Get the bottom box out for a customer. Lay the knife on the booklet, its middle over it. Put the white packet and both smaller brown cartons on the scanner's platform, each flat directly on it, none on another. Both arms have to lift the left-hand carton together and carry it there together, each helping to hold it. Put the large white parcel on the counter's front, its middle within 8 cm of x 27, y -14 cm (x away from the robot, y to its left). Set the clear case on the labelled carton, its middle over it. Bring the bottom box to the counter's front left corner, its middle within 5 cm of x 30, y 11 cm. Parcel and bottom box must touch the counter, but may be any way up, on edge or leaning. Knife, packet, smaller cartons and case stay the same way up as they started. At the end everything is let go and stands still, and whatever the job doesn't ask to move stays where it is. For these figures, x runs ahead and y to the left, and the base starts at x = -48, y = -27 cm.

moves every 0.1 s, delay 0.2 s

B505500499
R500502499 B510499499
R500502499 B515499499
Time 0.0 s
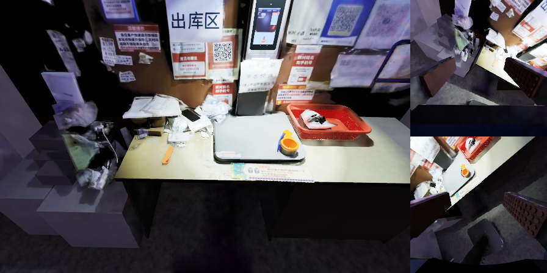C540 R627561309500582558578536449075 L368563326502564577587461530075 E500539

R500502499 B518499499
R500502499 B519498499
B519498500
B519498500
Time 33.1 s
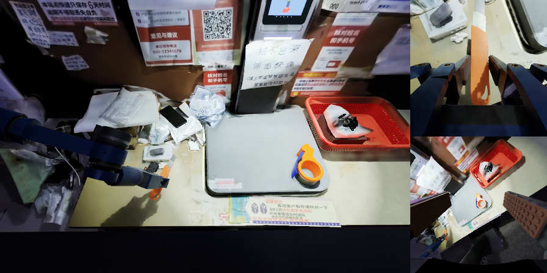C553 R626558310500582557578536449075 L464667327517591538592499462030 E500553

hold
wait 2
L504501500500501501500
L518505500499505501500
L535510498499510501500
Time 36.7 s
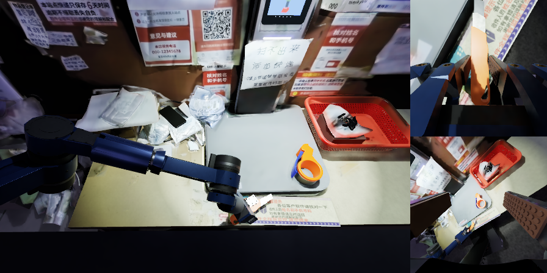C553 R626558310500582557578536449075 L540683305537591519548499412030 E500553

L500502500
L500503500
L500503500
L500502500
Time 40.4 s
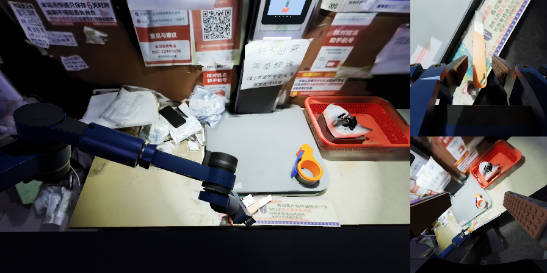C553 R626558310500582557578536449075 L536676303538591519549498413041 E500553

L490499511487483493500
L487498514484480492500
L485496517482476491500
L484493521481472490500
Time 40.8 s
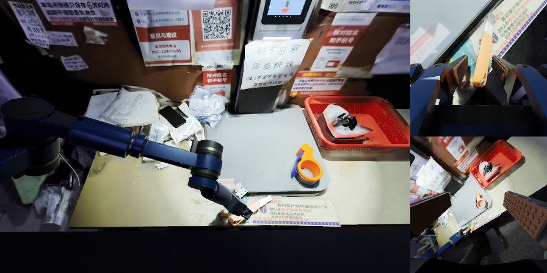C553 R626558310500582557578536449075 L533676306543590512566478428041 E500553

L482490525479470489500
L480486530477468488500
L477482535476465487500
L475479539476463486500
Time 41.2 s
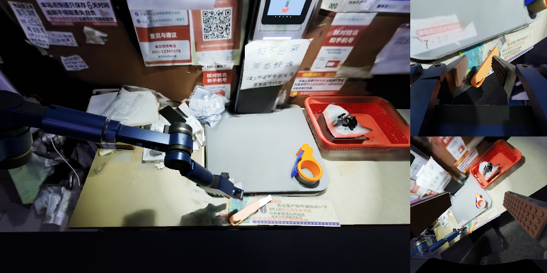C553 R626558310500582557578536449075 L527672315554584505582449474041 E500553

L472475543476463486500
L468472547476463485500
L463470553476462484500
L459469554477463483500
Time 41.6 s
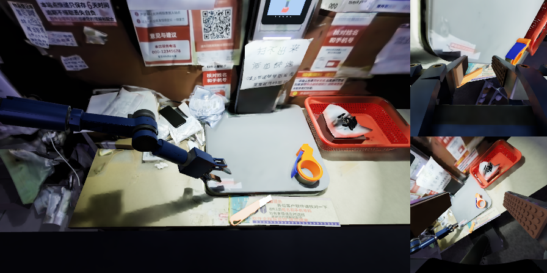C553 R626558310500582557578536449075 L517661332568573509564435541041 E500553

L455468555478463483500
L450468555480464482500
L448468553483467482500
L446470550484469483500
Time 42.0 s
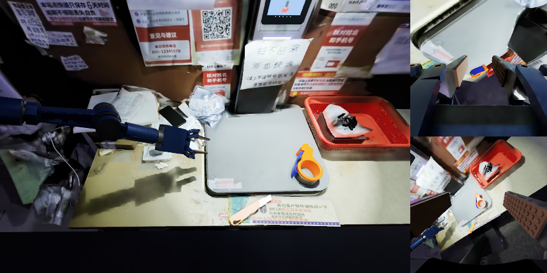C553 R626558310500582557578536449075 L502649352575561525516446583041 E500553

L446471546486471484500
L447473540488474484500
L451476534490477485500
L457479528493482488500
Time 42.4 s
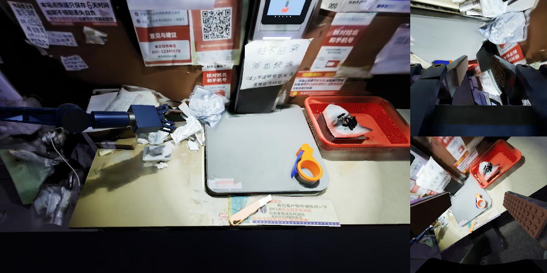C553 R626558310500582557578536449075 L477633376572548550457475586041 E500553

L464483521495485490500
L473487515497489493500
L485494507497494496500
L494498502
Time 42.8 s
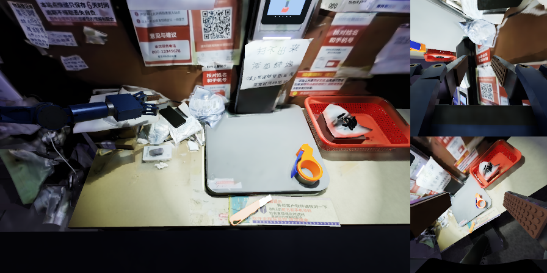C553 R626558310500582557578536449075 L461625387565541563434492574041 E500553

L498499501
hold
hold
hold
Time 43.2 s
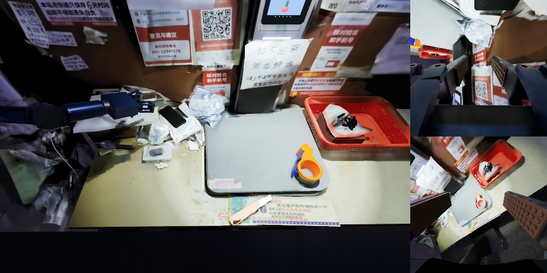C553 R626558310500582557578536449075 L457624388564541565430496571041 E500553

L501498501499498498500
L503493505496494491500
L503488511492488482500
L501485517489483476500
L496486521486478470500
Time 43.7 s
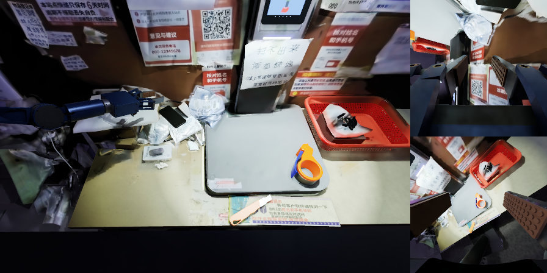C553 R626558310500582557578536449075 L458621391563537569425507565041 E500553

L487490524484474466500
L476498524483471464500
L465507522483468463500
L457518517483467464500
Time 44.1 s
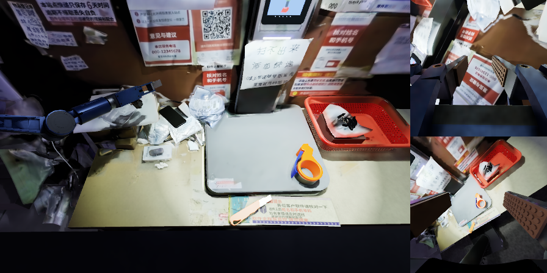C553 R626558310500582557578536449075 L453615401549526583423557529041 E500553

L451528509484466467500
L448534500486467471500
L451538491488469475500
L455536485491472480500
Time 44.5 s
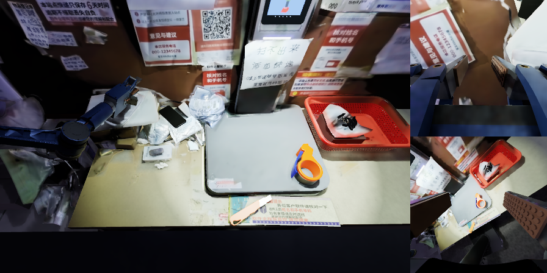C553 R626558310500582557578536449075 L432624408515529594464590478041 E500553

L463532482493476485500
L473525483495482490500
L486514489497491495500
L495505496499497498500
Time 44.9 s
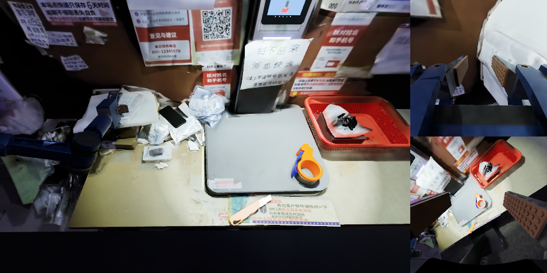C553 R626558310500582557578536449075 L413638401487541591504591460041 E500553

hold
hold
hold
hold
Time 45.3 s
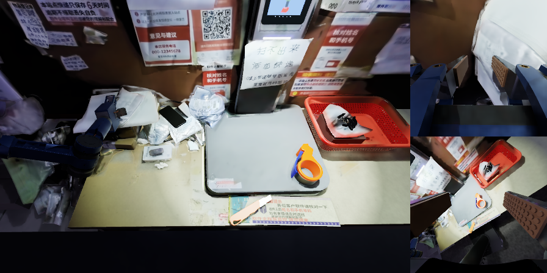C553 R626558310500582557578536449075 L411641399484543589509591458041 E500553

L499504500
L499509500
L499511500
L500511500
L500509500
L500506500
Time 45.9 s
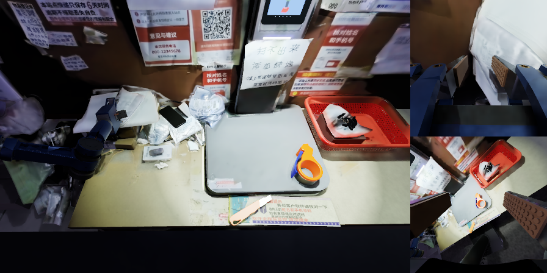C553 R626558310500582557578536449075 L410644399483542589509591458041 E500553

L500505500
L500506500
L501504494
L502501488
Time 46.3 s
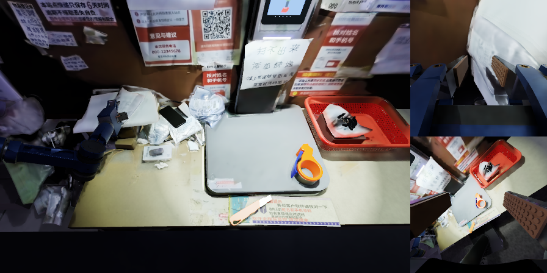C553 R626558310500582557578536449075 L410647399483542589509591459041 E500553

L502501487
L502501488
L502501493
L502501493
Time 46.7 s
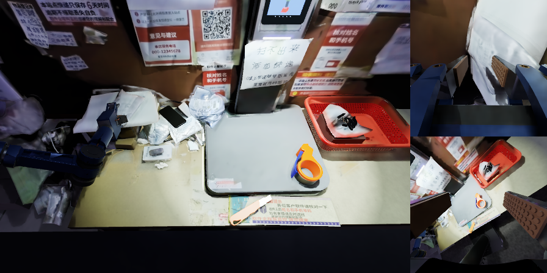C553 R626558310500582557578536449075 L410647396483542589509591459041 E500553

L502500491
L501501492
L501501492
L501500492
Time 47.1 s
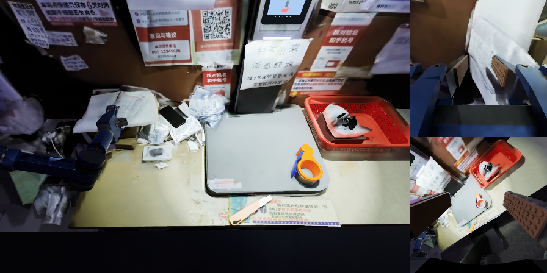C553 R626558310500582557578536449075 L411647393483542589508591459041 E500553

L501501493
L501501494
L501494497
L500488499
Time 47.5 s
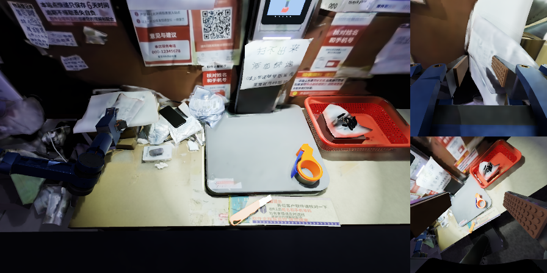C553 R626558310500582557578536449075 L411647389483542589508591459041 E500553

L500487500
L500488501
L500494500
hold
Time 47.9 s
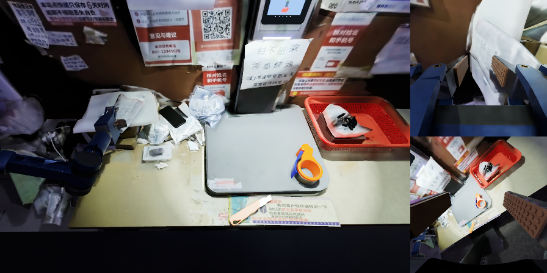C553 R626558310500582557578536449075 L412644388483543589509590458041 E500553

hold
hold
L501500486500501501500
L505496456503501502500
L506490436504501501500
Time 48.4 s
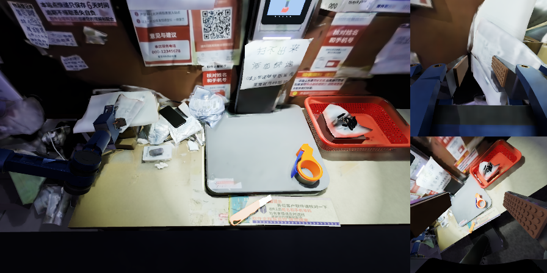C553 R626558310500582557578536449075 L413643387483542589509591458041 E500553

L504490448503500499500
L501496478
L501501495
hold
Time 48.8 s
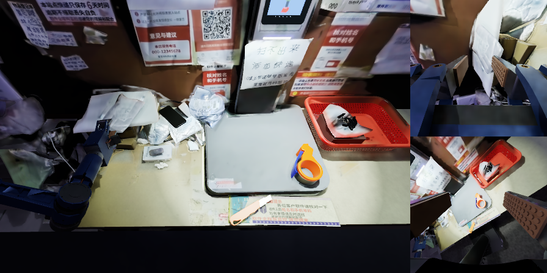C553 R626558310500582557578536449075 L414638367483538591508593463041 E500553

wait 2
L500505501
L501516503503500500500
L504528502507501501500
L506535497507501502500
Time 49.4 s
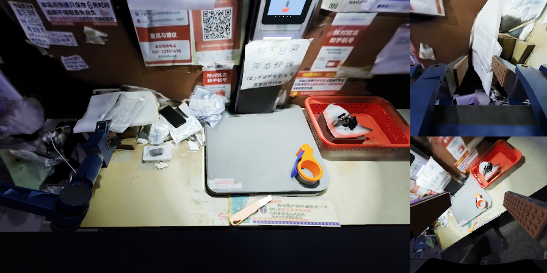C553 R626558310500582557578536449075 L414640367483536592508593465041 E500553

L507533493505501501500
L506523493503501501500
L503509497
L501502499
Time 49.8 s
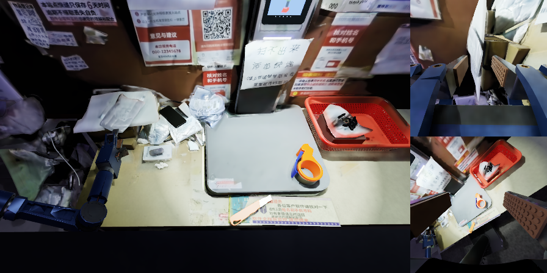C553 R626558310500582557578536449075 L416652366484527595505596473041 E500553

hold
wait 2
L500500506
L500500510
L501499511
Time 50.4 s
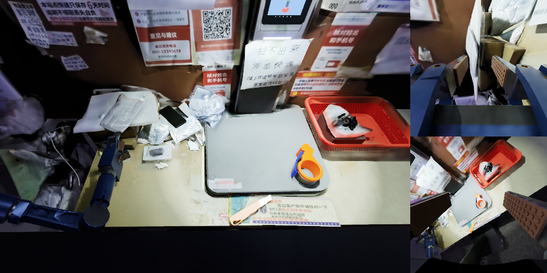C553 R626558310500582557578536449075 L417654366484527595505596474041 E500553

L501500507
L500500506500499500500
L500500506
L500499507
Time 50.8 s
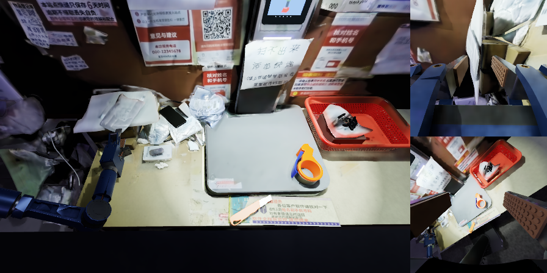C553 R626558310500582557578536449075 L417654370484527595505596474041 E500553

L499500507
L499500507
L499500506
L499500505
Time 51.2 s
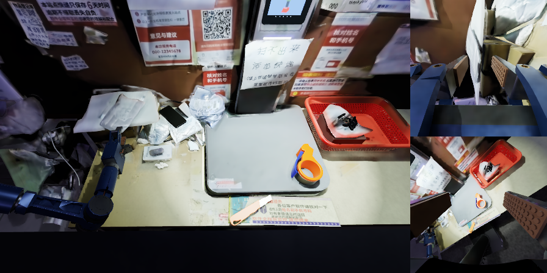C553 R626558310500582557578536449075 L417654373483527595505596474041 E500553

L499500505
L499499505
L499499504
L499500503
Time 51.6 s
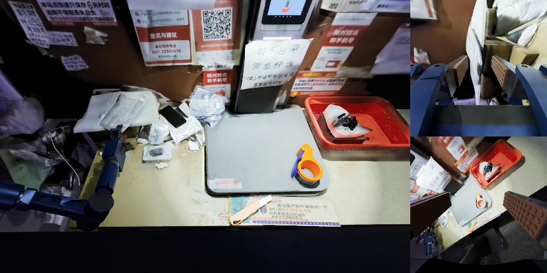C553 R626558310500582557578536449075 L417654375484527595505596474041 E500553

L499501503
L500500503
L500500502
L499500502
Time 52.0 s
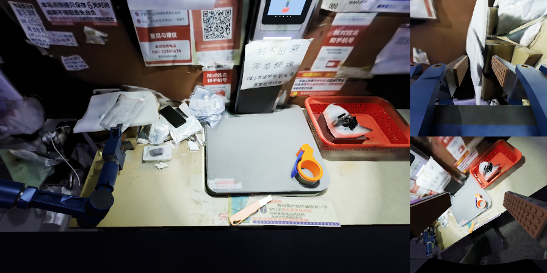C553 R626558310500582557578536449075 L417654376484527595505596474041 E500553

L499500503
L500500503
L500500502
L499500502
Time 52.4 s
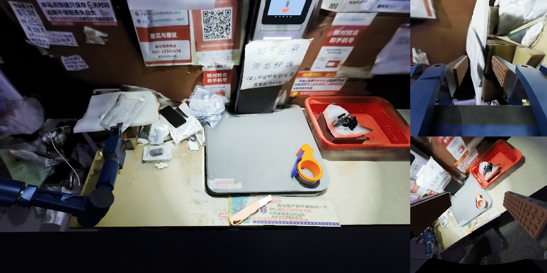C553 R626558310500582557578536449075 L416654377484527595505596474041 E500553

L499500502
L499500502
L500500502
L500500502
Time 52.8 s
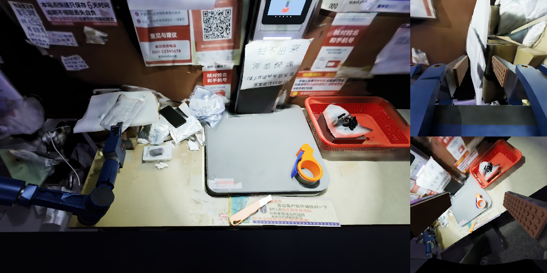C553 R626558310500582557578536449075 L416654378484527595505596474041 E500553

L499500503
hold
hold
hold
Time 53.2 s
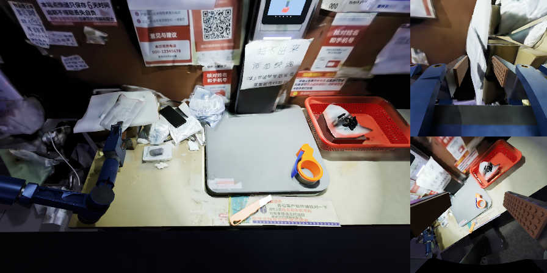C553 R626558310500582557578536449075 L416654379484527595505596474041 E500553

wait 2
L500500500500500500460
L500500500500500500460
L500500500500500500472
L500500500500500500491
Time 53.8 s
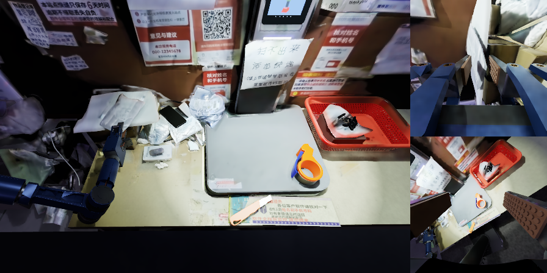C553 R626558310500582557578536449075 L416654379484527595505596474019 E500553

L500500500500500500494
L500500500500500500494
L500500500500500500494
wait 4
L500494498
L500488496
L500487496
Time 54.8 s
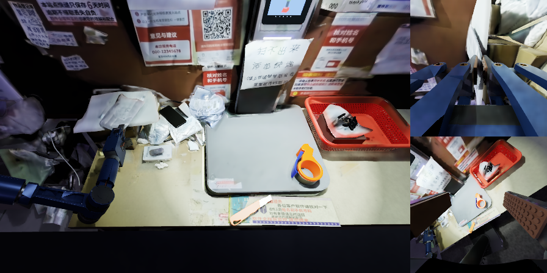C553 R626558310500582557578536449075 L416654379483527595505596474007 E500553

L500487496
L500492498
L500492498
L500488496
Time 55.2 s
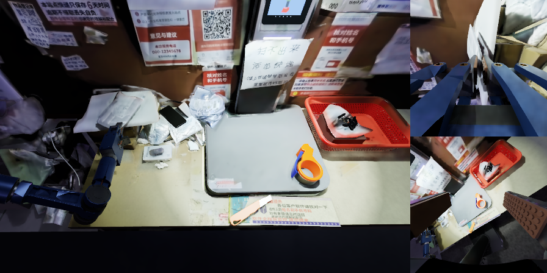C553 R626558310500582557578536449075 L416649378484527595505596474007 E500553

L500487496
L500487496
L499491498
L500497500
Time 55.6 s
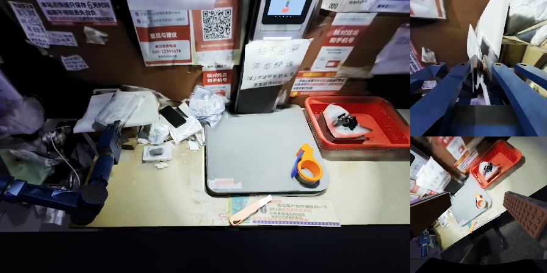C553 R626558310500582557578536449075 L416644376484527595505596474007 E500553

hold
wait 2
L511503501500502500494
L543510503499509499494
L583516503497517498494
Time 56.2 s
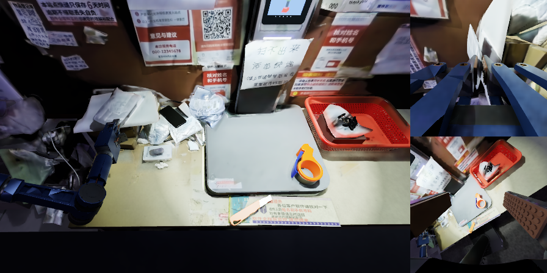C553 R626558310500582557578536449075 L416643376484527595505596474007 E500553

L615517498497524498494
L637513489498529498494
L645507476499530499494
L639499465501530500494
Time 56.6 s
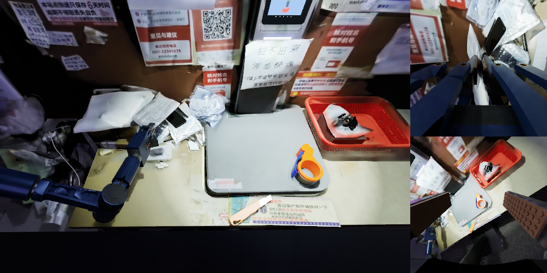C553 R626558310500582557578536449075 L456649376513531594498595469007 E500553

L623494459501527500494
L593491462502521500494
L555493474502512500495
L520498490500504500495
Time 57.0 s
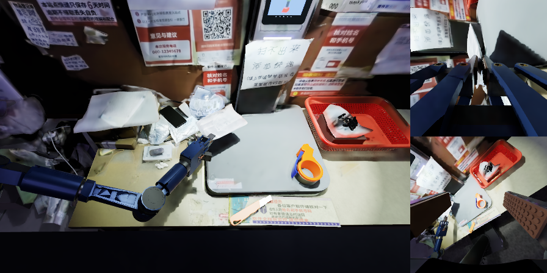C553 R626558310500582557578536449075 L512649362551530581486595473006 E500553

L504499498
hold
hold
hold
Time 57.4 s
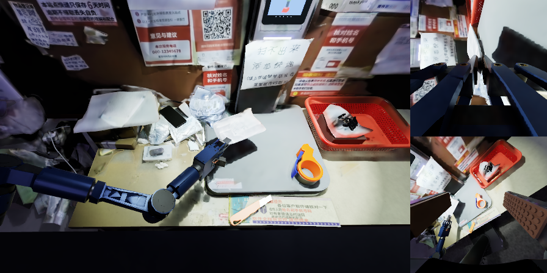C553 R626558310500582557578536449075 L522648357557529577484596476006 E500553

hold
L505502503501501500495
L518507511501504499495
L530513520501506499495
L535516526501507500495
L532516526500507501495
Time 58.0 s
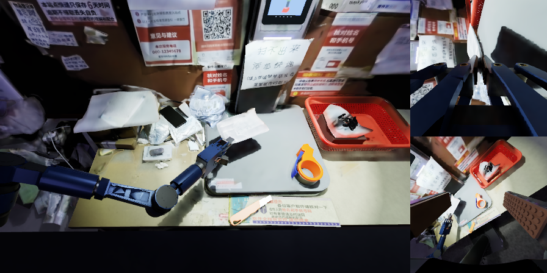C553 R626558310500582557578536449075 L527651361560529575484596477006 E500553

L524514523499506501495
L514510516500503501495
L505503506
hold
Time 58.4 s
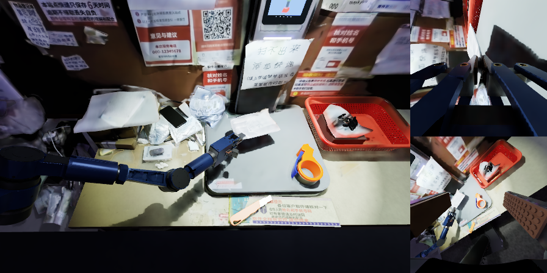C553 R626558310500582557578536449075 L538658371567529569481596478006 E500553

hold
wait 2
L502505502499500501495
L504511504497500502495
L505512504497500503495
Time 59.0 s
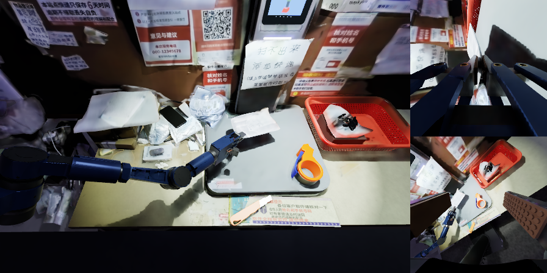C553 R626558310500582557578536449075 L539659372567530568480595478006 E500553

L503506503
L503506503499500501495
L504510504498500502495
L504510504498500502495
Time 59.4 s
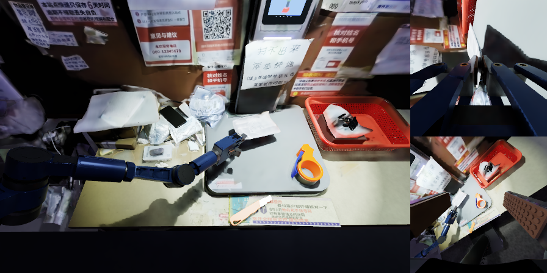C553 R626558310500582557578536449075 L541662373566534567477594475006 E500553

L503508503498500502495
L503507502
L503507502498500501495
L502506502498500502495
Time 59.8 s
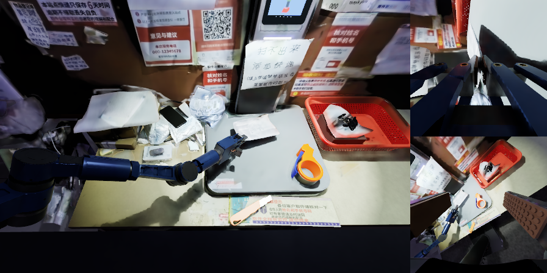C553 R626558310500582557578536449075 L543666375565538566474593472006 E500553

L502505502
L502506501499500501495
L501506500
L501504501
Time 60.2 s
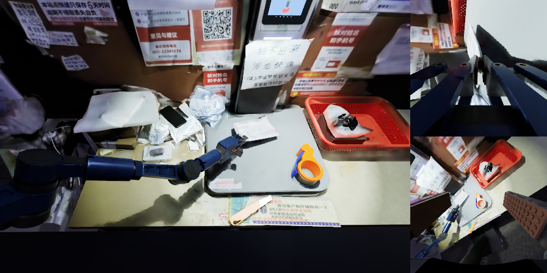C553 R626558310500582557578536449075 L544669376564541565472591470006 E500553

L500504501499500501495
L500505500
L500504500
L500503500499500501495
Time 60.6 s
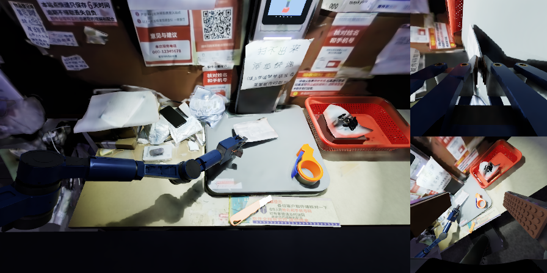C553 R626558310500582557578536449075 L544671376563542565471591469006 E500553

L501503500
L501503500
L500503500
L500502500
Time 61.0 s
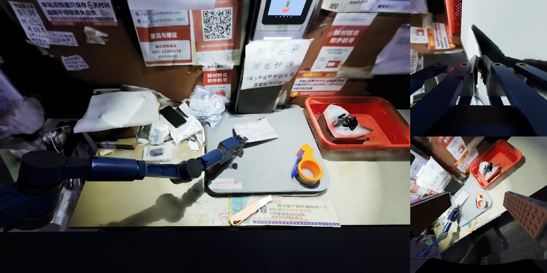C553 R626558310500582557578536449075 L544672376563543564470590469006 E500553

L500502500
L499503500499500501495
L499503500
L500503500
